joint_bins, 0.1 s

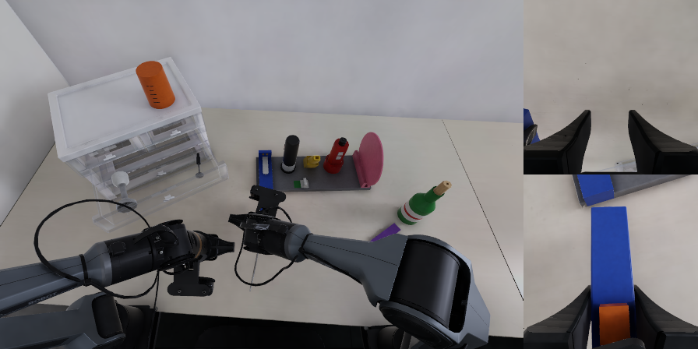R joints 56 109 -67 -33 45 97, 249 6 65, 42 -1 -91, -19 -98 -8, 35. L joints -59 75 -37 17 51 112, 164 145 110, 26 2 -97, -6 100 0, 37. Camera 3 -2 709, 53 3 -85, 7 -100 1

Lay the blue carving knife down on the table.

132 130 131 118 124 131 0 128 128 128 128 128 128 93
